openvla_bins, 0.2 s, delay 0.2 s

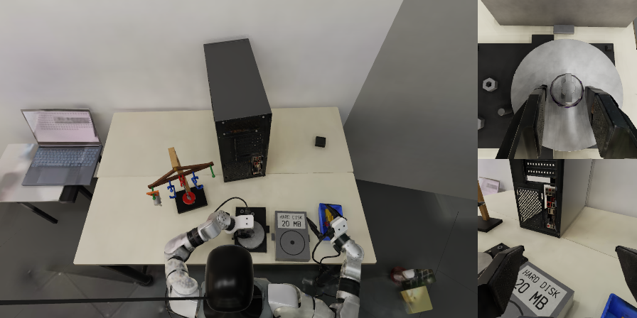R 282 196 1003, -52 -67 53, 85 -48 23, 81. L 39 285 1100, 65 41 64, -2 85 -52, 33. Camera 1147, -3 -53 -85

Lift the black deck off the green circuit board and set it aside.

128 128 128 128 128 128 255 128 128 128 128 128 128 0
